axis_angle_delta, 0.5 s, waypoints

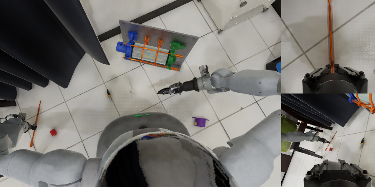R 293 -87 362, -9 93 -37, 46 -29 -84, 26. L 167 733 14, 2 20 -98, -16 -97 -20, 7. Camera 123 19 1268, 18 -1 -98, -6 -100 0

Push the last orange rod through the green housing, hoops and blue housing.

right position: 0.0 0.0 0.0; rotation: 0.01 0.67 -0.74 0.1; gripper: 2.8
left position: 0.0 0.0 -0.2; gripper: 1.0
